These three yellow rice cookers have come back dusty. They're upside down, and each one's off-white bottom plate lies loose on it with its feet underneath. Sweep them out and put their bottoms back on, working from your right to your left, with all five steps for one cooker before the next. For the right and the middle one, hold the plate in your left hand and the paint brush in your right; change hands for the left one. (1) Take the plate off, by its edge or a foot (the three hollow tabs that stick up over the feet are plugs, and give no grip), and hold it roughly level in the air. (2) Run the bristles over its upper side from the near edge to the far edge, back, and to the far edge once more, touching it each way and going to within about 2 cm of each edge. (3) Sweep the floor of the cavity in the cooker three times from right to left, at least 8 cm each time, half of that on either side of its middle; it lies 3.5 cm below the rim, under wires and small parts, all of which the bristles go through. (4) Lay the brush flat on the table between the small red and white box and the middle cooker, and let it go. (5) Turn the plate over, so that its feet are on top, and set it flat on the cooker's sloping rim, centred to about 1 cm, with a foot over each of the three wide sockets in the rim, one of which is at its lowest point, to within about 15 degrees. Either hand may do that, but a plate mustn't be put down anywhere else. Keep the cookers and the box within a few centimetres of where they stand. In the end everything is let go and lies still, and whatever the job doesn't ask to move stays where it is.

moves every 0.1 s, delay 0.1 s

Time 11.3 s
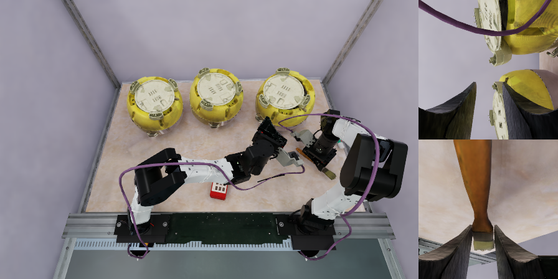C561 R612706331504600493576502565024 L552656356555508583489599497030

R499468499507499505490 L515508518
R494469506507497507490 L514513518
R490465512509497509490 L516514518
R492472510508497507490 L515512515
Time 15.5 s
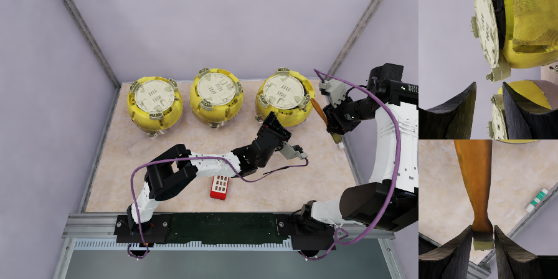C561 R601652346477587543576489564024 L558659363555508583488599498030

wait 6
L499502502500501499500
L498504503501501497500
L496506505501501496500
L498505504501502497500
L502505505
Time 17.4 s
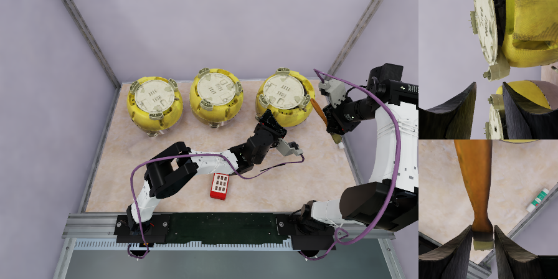C561 R601652346476587543576489564024 L556660367555506583491600499030

L508511502498502503500
L508511502498501503500
L508510502498501502500
L508509504
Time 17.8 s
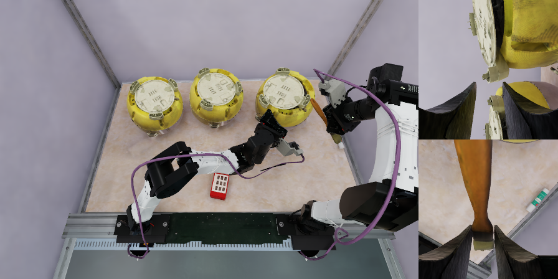C561 R601652346476587543576489564024 L557660367556506583491600499030

L507508505
L506504506
L505500507
L505499507
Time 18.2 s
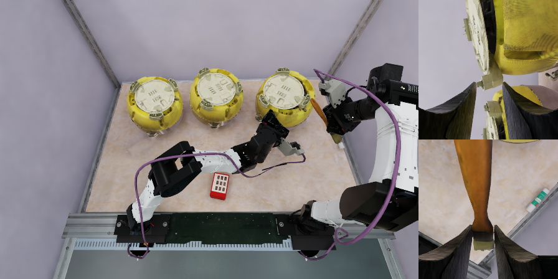C561 R601652346476587543576489564024 L559662368556508582489599497030

L504499507
L505500507
L505501507
L505501507
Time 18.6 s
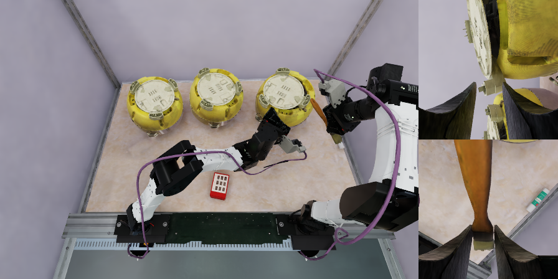C561 R601652345476587543576489564024 L560662371556508582490599497030

L505500507
L505500507
L505500506
L505500506
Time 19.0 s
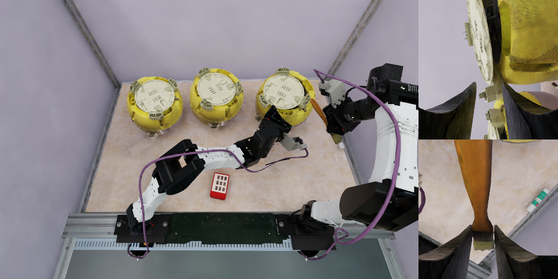C561 R601652345476587543576490564024 L562662373556508582490599497030

L505501507
L505501507
L505501507
L505501507
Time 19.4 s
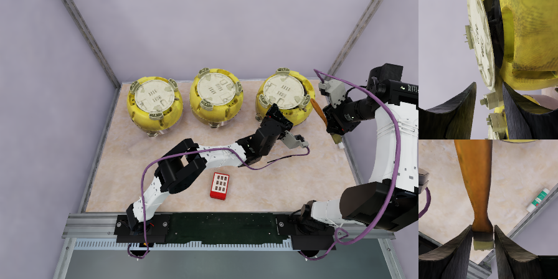C561 R601652345476587543576490564024 L563661375556508582490599497030

L505500506
L505500507
L505500507
L505500507
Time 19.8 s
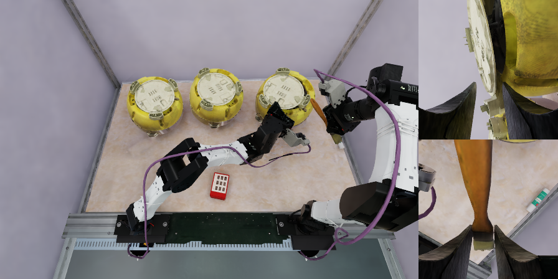C561 R601652345476587543576490564024 L565661377556508582490599497030

L505501507
L505501507
L505501507
L503501505
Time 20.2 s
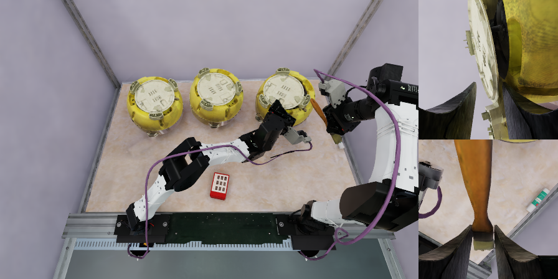C561 R601652345476587543576490564024 L566661379556508582490599497030

L502501502
hold
hold
hold
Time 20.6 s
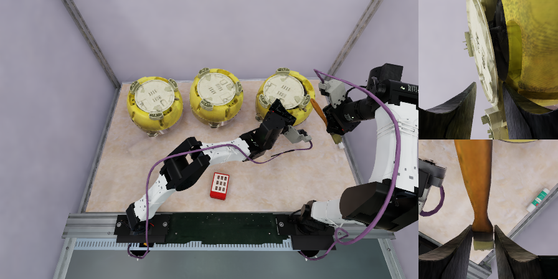C561 R601652345476587543576489564024 L567661380556509582489599497030

hold
L501500500501501500470
L501500500500501500470
L500500500500500500482
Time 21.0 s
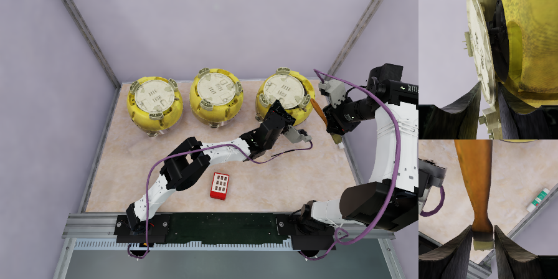C561 R601652345477587543576489564024 L567661380556508582490599497013

L500504499499500501493
L500504500499500501493
L500505500499500502493
L499497499503500499493
L499490499506501497493
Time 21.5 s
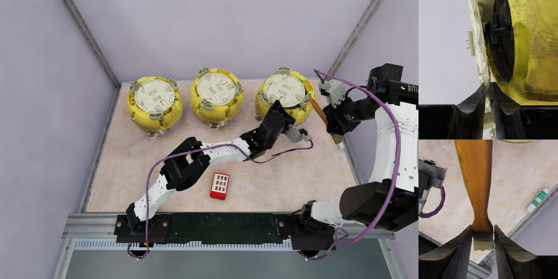C561 R601652345477587543576489564024 L567660380556507582491600498007

L498483498509501495493
L498479498511501494494
L497478497512501494495
L496476498513500493500
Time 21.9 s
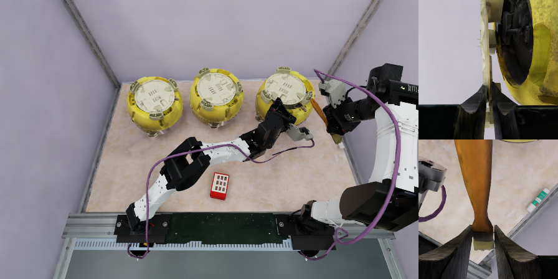C561 R601652345477587543576489564024 L567656380557499582496600504004

L496472498515500492500
L495465498516500490497
L480465496511500493497
L464466494506500496497
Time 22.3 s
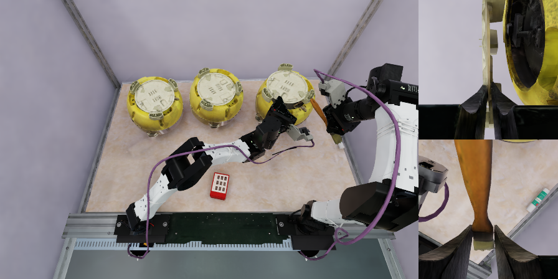C561 R601652345477587543576489564024 L568654380558491581499599512004

L463469494503500498497
R491495503502499502490 L457452490503501495497
R481490505504498504490 L453450487501501494497
R474486507506497506490 L451459483500502496497
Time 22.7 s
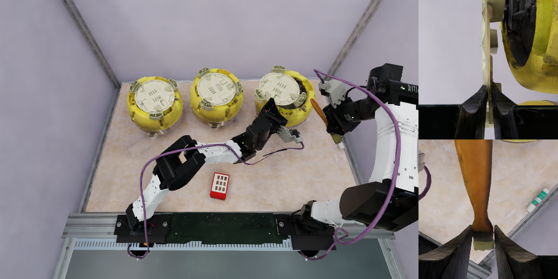C561 R600652345476587543576490564024 L559655379559495581494599510004

R464479508509496508490 L452460481499503495497
R458471509512496511490 L455458479500504494497
R453465509514496512490 L455461478500505494497
R451459508515495513490 L456461476500506494497
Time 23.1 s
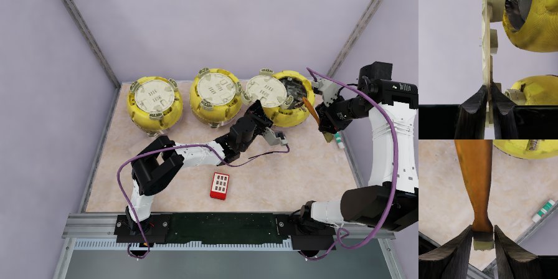C561 R592651347470585543574492567024 L545652374561502579491600504004

R451456508516495514490 L456462476500506494497
R452454508516495515490 L457464476501506494497
R452454506516495515490 L457466476501506494497
R451452504516494516490 L458469476501506494497
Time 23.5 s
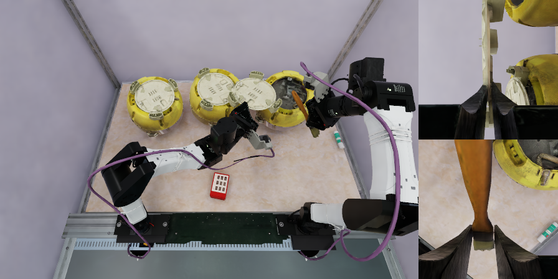C561 R579644348460578548571494570024 L532647368565505576492600501004

R451451503516493516490 L458471477501506494497
R452450503516493516490 L461474478501506494497
R452449502516492517490 L463477480502505494497
R452449501516492517490 L466480481502505494497
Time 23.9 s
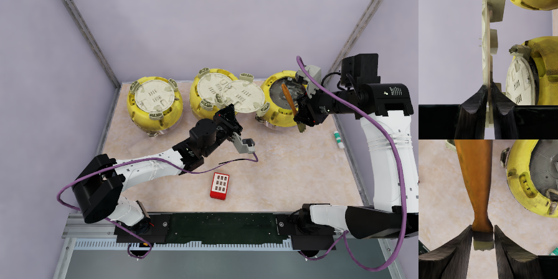C561 R567636348449570551567495574024 L520643363568506573493600498004

R452448501515492517490 L471484483502504495497
R452446501515491518490 L475485485502504495497
R452445501515491518490 L479485486502503495497
R452448502515491519490 L485486489503502495497
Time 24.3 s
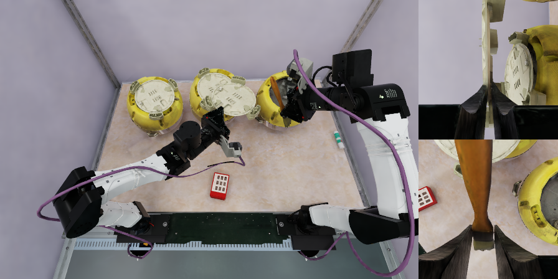C561 R554628348438559551561497579024 L511642359571506571495600497004

R450450502514490519490 L490486492503502496497
R450450502513490519490 L494486495504501496497
R449454504512490518490 L495487496504501496497
R448458507511490518490 L495485496505500495497
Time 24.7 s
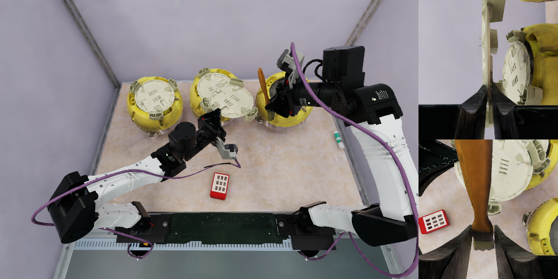C561 R541620348426547549555498584024 L510643358572507569494600495004

R448462510510490518490 L495485496505500495497
R462467508509493515490 L495484497505500495497
R466473508507493513490 L496482498505500495497
R469479507506494512490 L498485499504500496497
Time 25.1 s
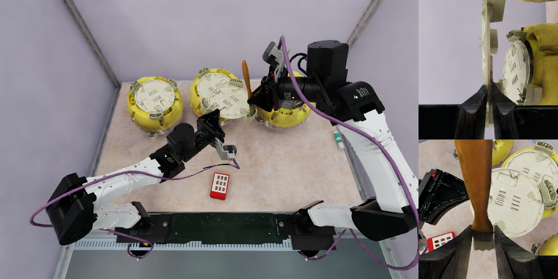C561 R528615350418536545548500588024 L509642357572505569496600497004

R467484507505494511490 L499493500
R469487506505494510490
R476486504505495508490 L501503501
R481486504505496507490 L501504501
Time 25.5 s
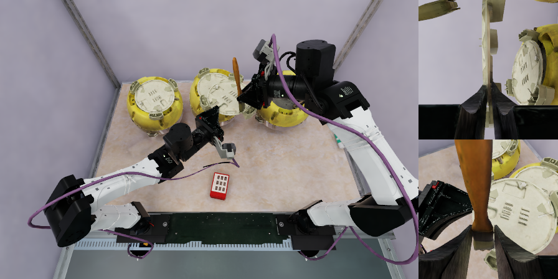C561 R521615352415531542545502590024 L508638357572500569500600500004

R483487503505497507490 L501504501
R484489502505497506490 L501504500
R484491502504497506490 L501504500
R485491502504497506490 L501504501
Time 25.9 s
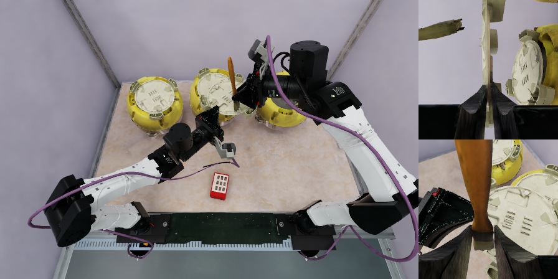C561 R518615353413529541543502590024 L508638357572500569500600500004

R485491503504498506490 L501504501
R487491502504498505490 L501504500
R489488502504498505490 L501504500
R492487502504499504490 L501504501
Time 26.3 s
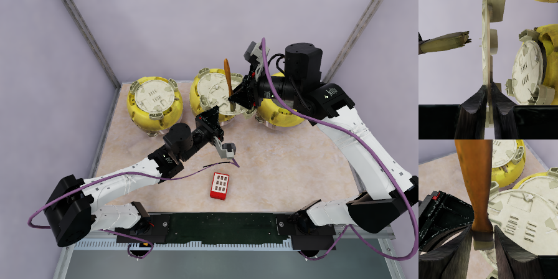C561 R515617354412528540542502591024 L508638357572500569500600500004

R493487501504499504490 L501504501
R494487500504499504490 L501504500
R494486500504499504490 L500503500
R495487500504499504490
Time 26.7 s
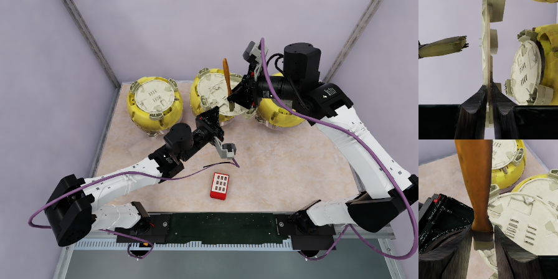C561 R514616354412527539541502591024 L508638357572501569499600499004

R497490500503499503490
R498493500
R499496499
R500497499
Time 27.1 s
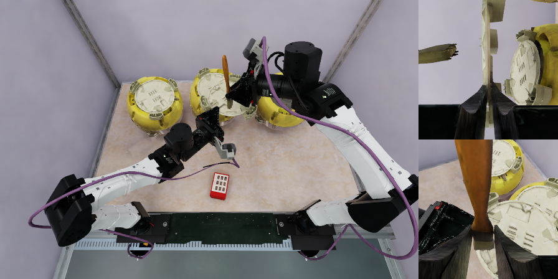C561 R513614355411523540541500591024 L508639357572501569499600499004

R500498498
R500499498
R500499498
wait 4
R503507498501501505490
R506514497502501510490
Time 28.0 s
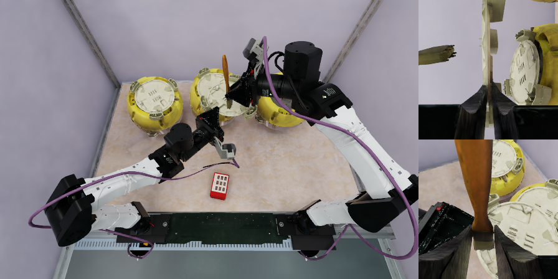C561 R513614354411523539540500591024 L508639357572502569499600499004

R509521495503501515490
R511517495505501518490
R509500500507502516490
R506494502506501511490 L500493500
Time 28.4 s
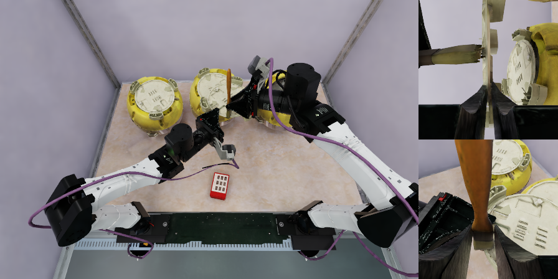C561 R514623351409514539540505592024 L508641357572504569497600498004

R503492504504501506490 L500491500502500498497
R504495504502501503490 L500491500
R505501504 L500492500
R505503504 L500493500
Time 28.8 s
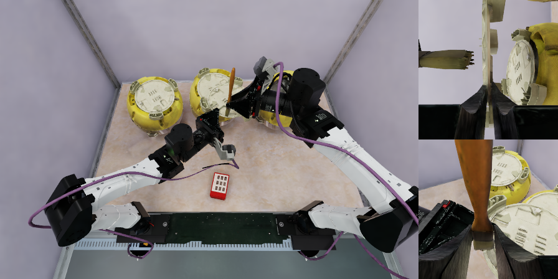C561 R514620351408506538539504592024 L508641357572504569497600498004

R503515514498502499490 L500493500
R500526522497502498490 L500494500
R498530525496501498490 L500495500
R496521534498500498490 L500495500
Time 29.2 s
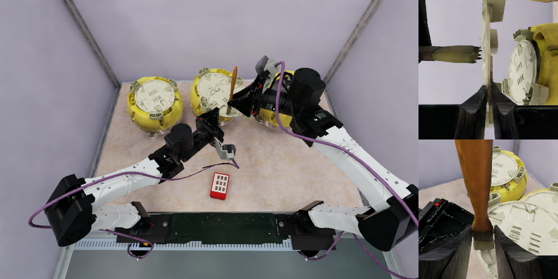C561 R515622355408505540540504592024 L508640357572503569497600498004

R497510540499500498490 L501493500
R499502547500501498490 L501491500502500497497
R500501536 L501489500502500497497
R500502534 L501490500502500497497
